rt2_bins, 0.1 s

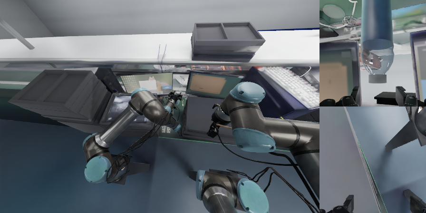R 280 -230 482, 0 0 -100, -93 38 0, 88. L 737 -45 233, 91 -31 -27, 32 95 0, 60. Camera 62 -12 1033, 51 14 -85, 13 -99 -9

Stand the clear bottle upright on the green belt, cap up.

0 128 128 128 128 128 128 0 125 127 134 128 128 128 1
